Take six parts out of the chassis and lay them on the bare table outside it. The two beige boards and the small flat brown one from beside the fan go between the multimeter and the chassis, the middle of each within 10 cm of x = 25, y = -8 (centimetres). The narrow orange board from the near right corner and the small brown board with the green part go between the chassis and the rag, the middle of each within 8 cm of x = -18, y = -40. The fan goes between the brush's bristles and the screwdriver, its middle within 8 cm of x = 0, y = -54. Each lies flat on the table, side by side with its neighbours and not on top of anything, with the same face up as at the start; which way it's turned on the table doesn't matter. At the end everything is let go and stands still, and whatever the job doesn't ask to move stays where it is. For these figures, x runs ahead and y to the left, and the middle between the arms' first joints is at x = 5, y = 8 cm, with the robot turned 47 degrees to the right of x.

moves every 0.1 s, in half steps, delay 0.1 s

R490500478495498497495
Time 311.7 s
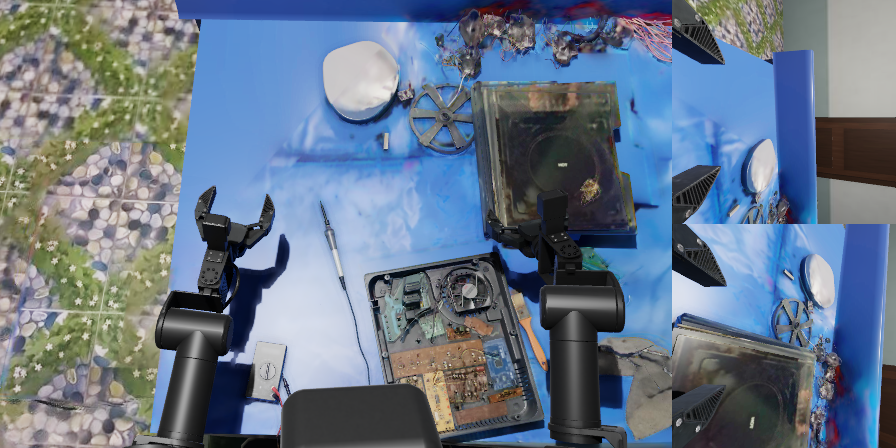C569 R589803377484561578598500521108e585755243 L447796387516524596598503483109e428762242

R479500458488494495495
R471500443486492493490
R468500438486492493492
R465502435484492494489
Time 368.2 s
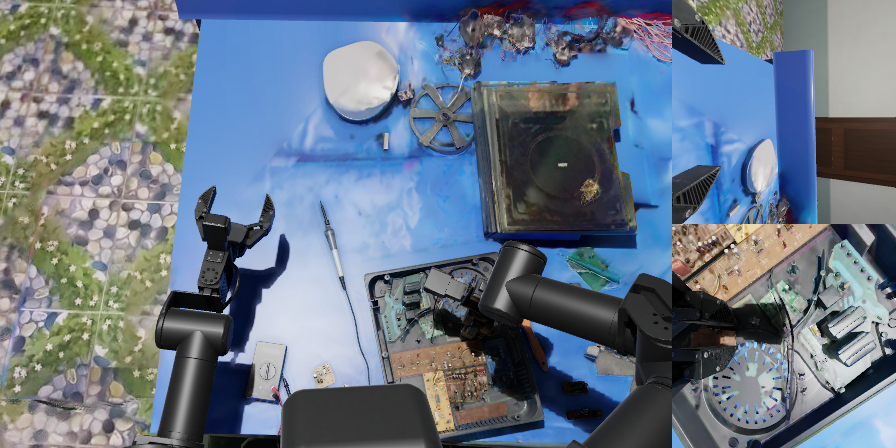C569 R567836319500600500545500589026e606712279 L447796387516524596598503483109e428762242

R500500498500500500489
R502490500
R501482498
R501464504
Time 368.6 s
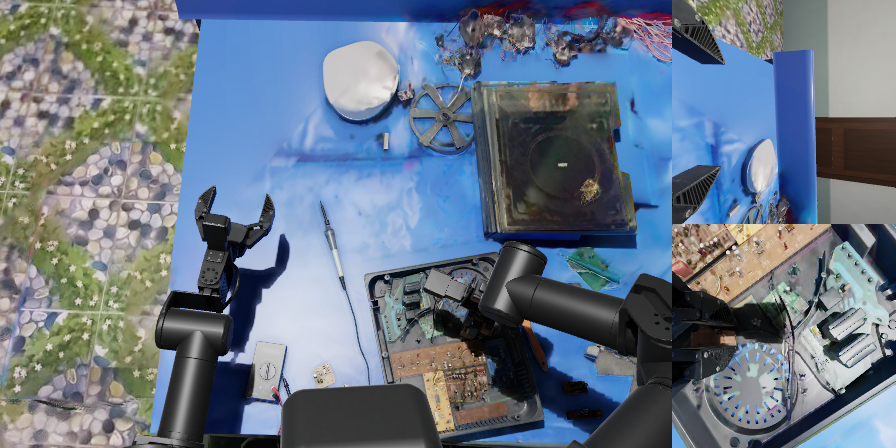C569 R567835318501600500545500589026e607711279 L447796387516524596598503483109e428762242

R499450504
R484438504
R473434499
R478458504e507494494
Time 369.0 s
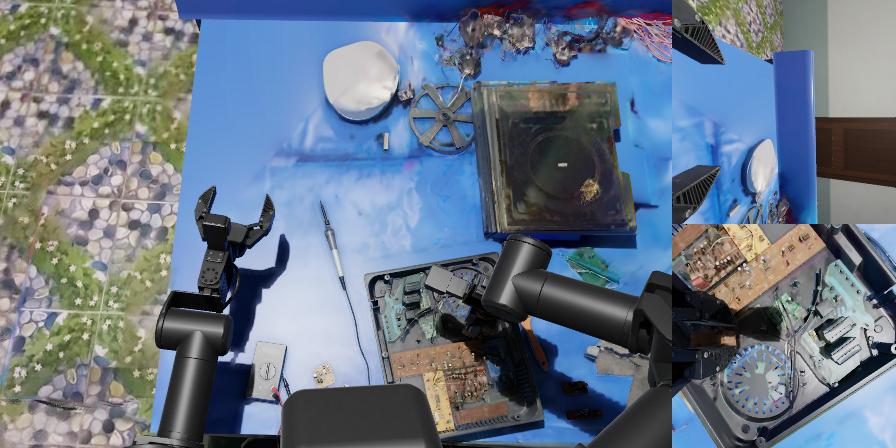C569 R566825317501600499545500589026e609707279 L447796387516524596598503483109e428762242

R493484506e505502495
hold
hold
hold
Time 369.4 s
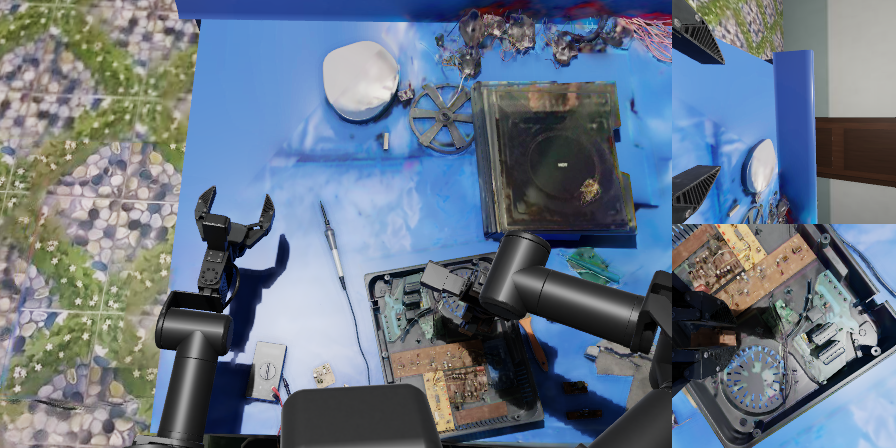C569 R564821317500600500545500589026e609707279 L447796387516524596598503483109e428762242

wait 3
R477498498
R453496495500502500490
R434494494499504502490
R431494495
R429496496500504502490
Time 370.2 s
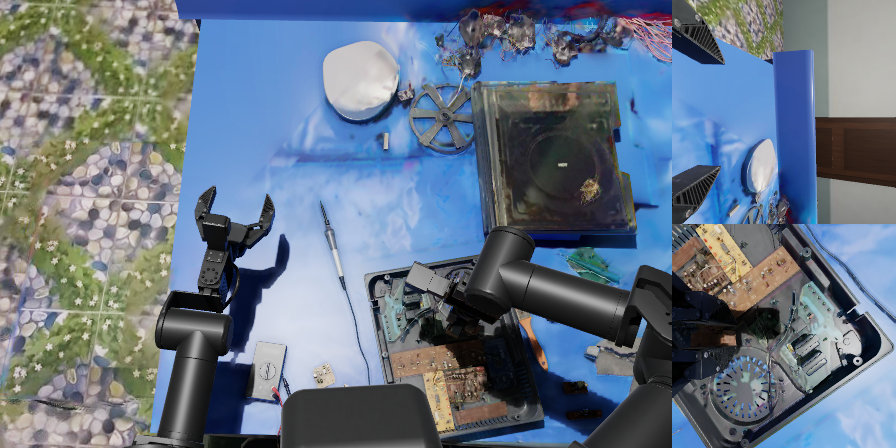C569 R555820316501600500547500588026e605710281 L447796387516524596598503483109e428762242

R426496494
R428498494500504500490
R428498494e454512530
R428500494500504502490e454504530
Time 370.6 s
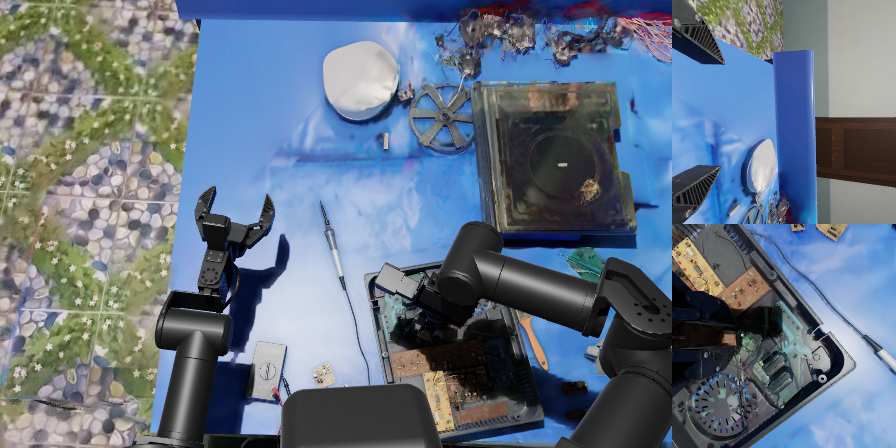C569 R541819314500600500550500587026e597715286 L447796387516524596598503483109e428762242

R433500496500504500490
R433500495500504500490
R430500493500504500490
R428502494500504500490
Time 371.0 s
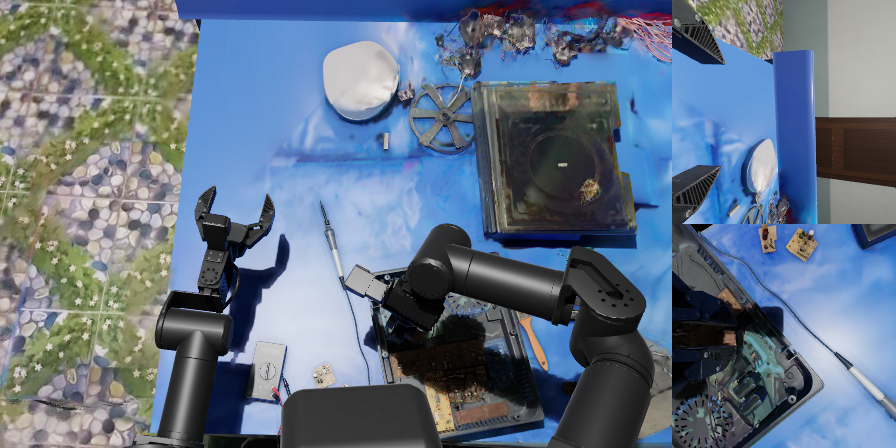C569 R527819313501600500553500585026e587717291 L447796387516524596598503483109e428762242

R428502494500504502490
R428502492500504502490e447502520
R430502491500504500490e443500521
R433502496500504498490
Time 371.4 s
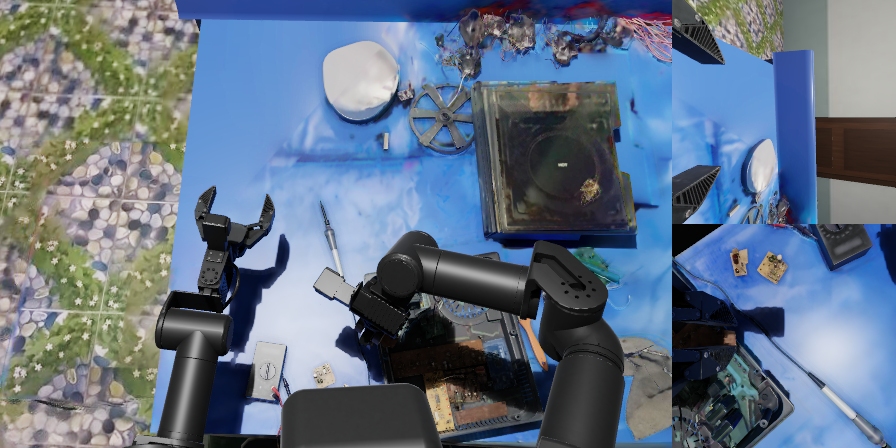C569 R512819311500600500556500583026e577720295 L447796387516524596598503483109e428762242

R433506495
R434516494502504500490
R436526492500506500490
R448540491
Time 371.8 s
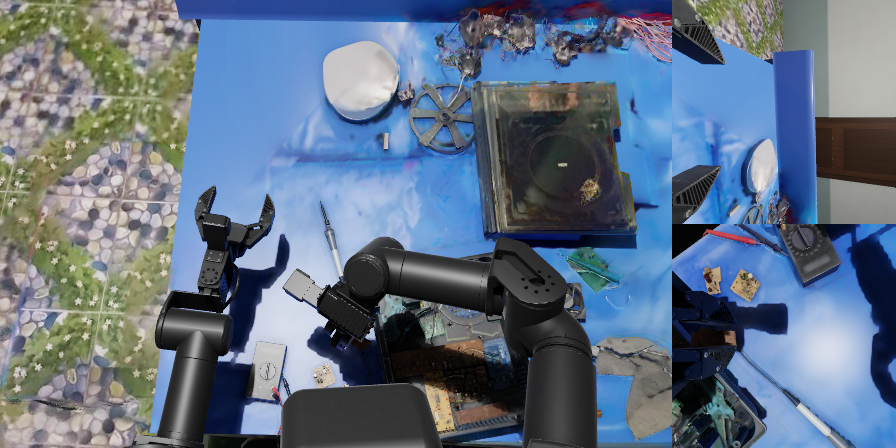C569 R499821310500600500558500581026e565722297 L447796387516524596598503483109e428762242

R461546491
R478534493
R486530495
R490530501e484522487
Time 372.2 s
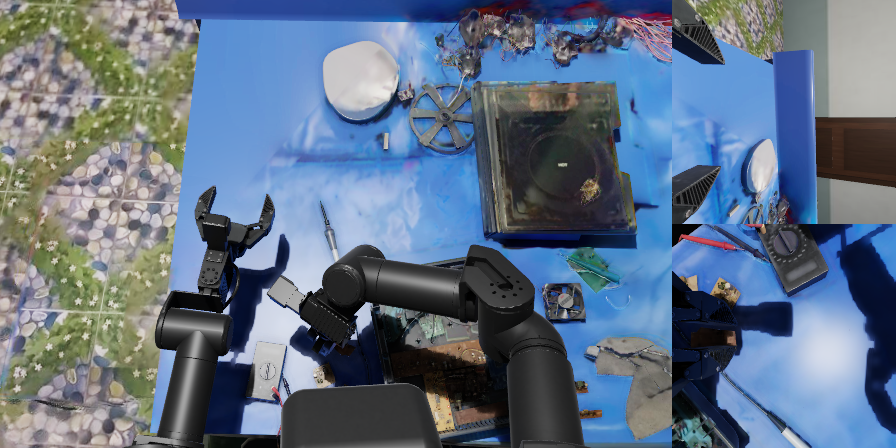C569 R492828309500600499559500581026e556726296 L447796387516524596598503483109e428762242

R493530496e486522487
R492524494
R493518498
R498516499
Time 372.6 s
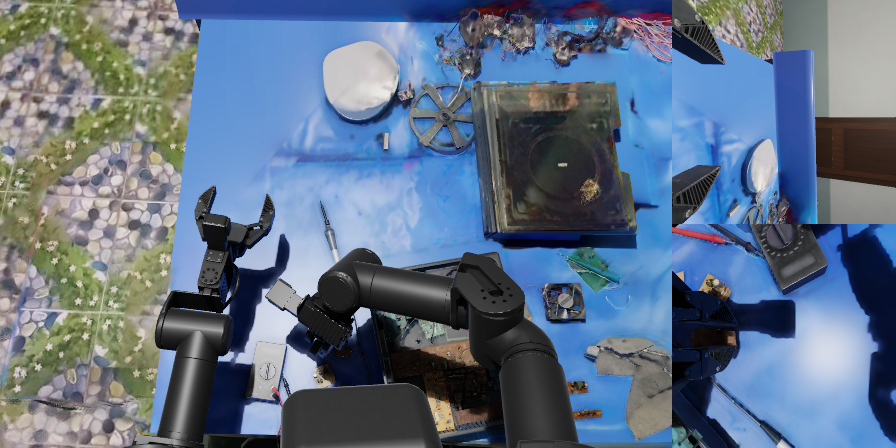C569 R491834309500600499559500581026e554728294 L447796387516524596598503483109e428762242

R498512499
R498514500
R498516500
R498512499
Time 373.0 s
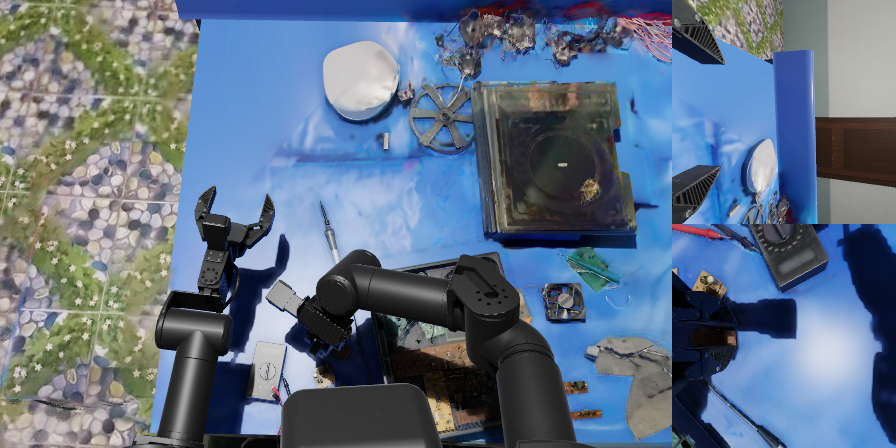C569 R491836309500600499559500581026e553729293 L447796387516524596598503483109e428762242

R498506499500500500514
R498504500500500500514e500510494
R500502500502500500511e502510493
R495500497500502502505
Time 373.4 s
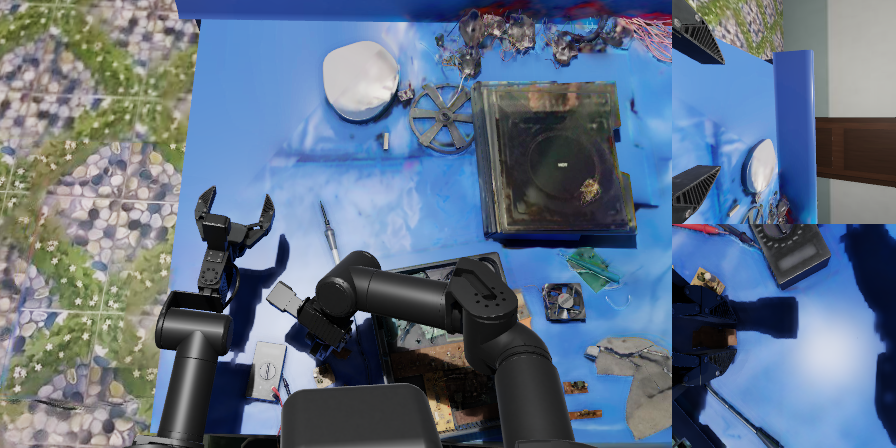C569 R491838309501600500559500581035e552730293 L447796387516524596598503483109e428762242

hold
hold
hold
hold
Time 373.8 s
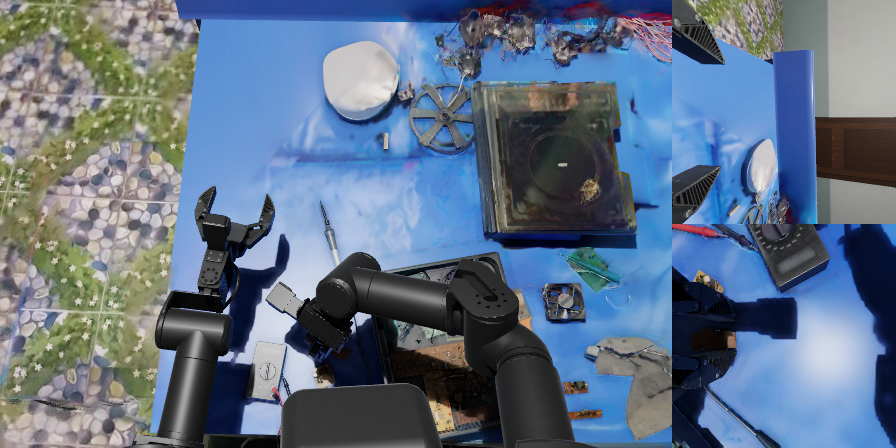C569 R490838309500600500560500580038e553731292 L447796387516524596598503483109e428762242

R500480502
R500458502
R499432502
R499414502
R497418505
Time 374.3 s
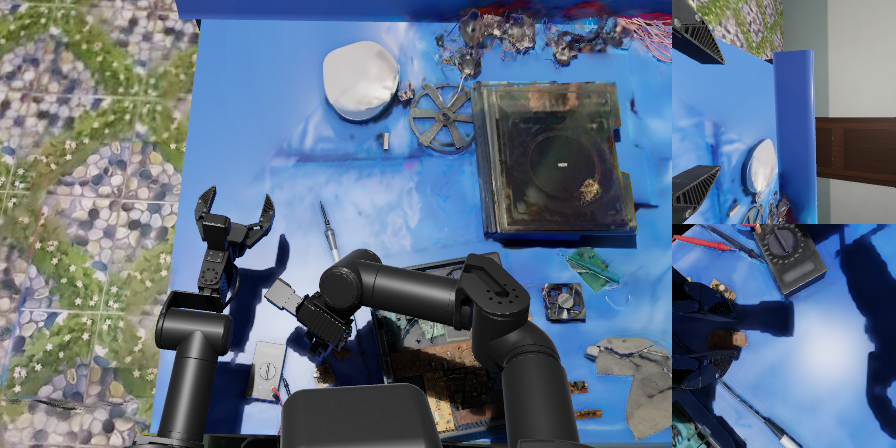C569 R491827308500600499560500580038e556728294 L447796387516524596598503483109e428762242

R498430507
R499462504
R499490504
hold
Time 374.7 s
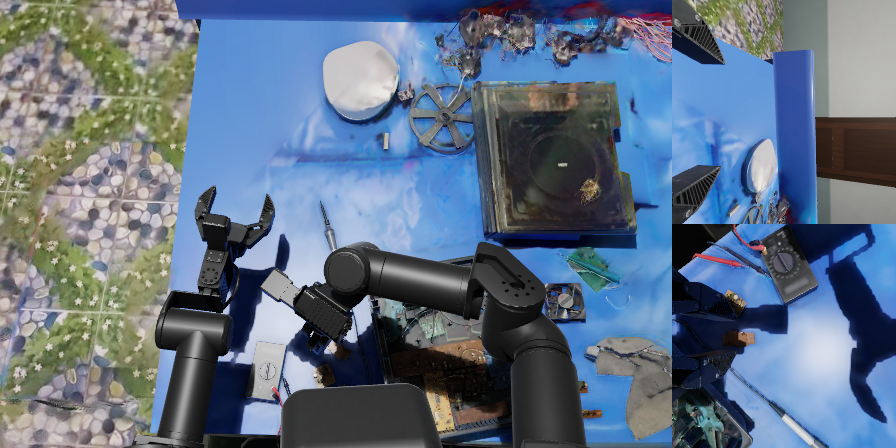C569 R490816309500600500560500580038e559725296 L447796387516524596598503483109e428762242

hold
hold
hold
hold
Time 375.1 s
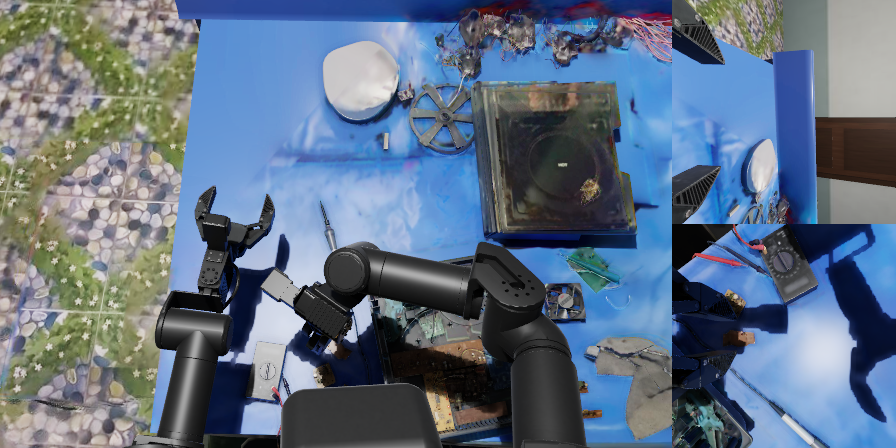C569 R490816309500600500560500580038e559725296 L447796387516524596598503483109e428762242

hold
hold
hold
hold
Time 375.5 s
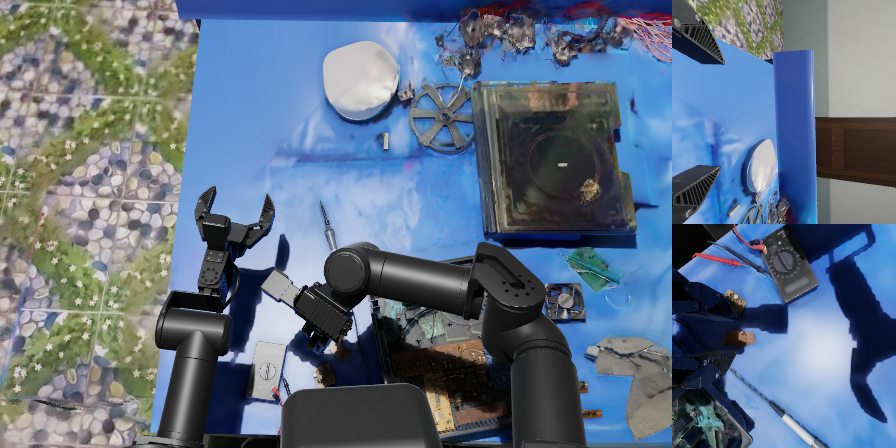C569 R490816309500600500560500580038e559725296 L447796387516524596598503483109e428762242

hold
hold
hold
hold
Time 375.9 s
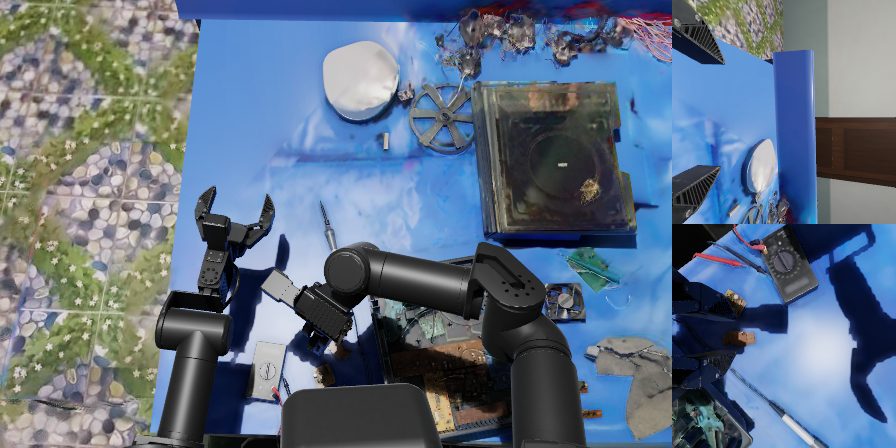C569 R490816309500600500560500580038e559725296 L447796387516524596598503483109e428762242

done
